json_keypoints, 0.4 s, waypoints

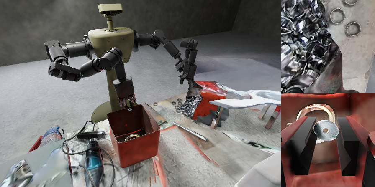R 475 -91 261, -3 16 -99, 14 98 15, 19. L 390 430 203, -6 3 -100, -100 -4 6, 78. Camera 1097 -350 821, -73 39 -56, 47 88 0
{"right": {"points": [478.6, -109.7, 379.0, 472.7, -109.7, 257.6, 478.2, -71.7, 263.6]}, "left": {"points": [397.5, 427.0, 322.9, 341.6, 428.7, 206.1, 439.0, 432.1, 200.3]}}

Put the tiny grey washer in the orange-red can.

{"right": {"points": [487.8, -109.2, 376.1, 482.7, -107.3, 254.8, 487.8, -71.7, 260.6]}}
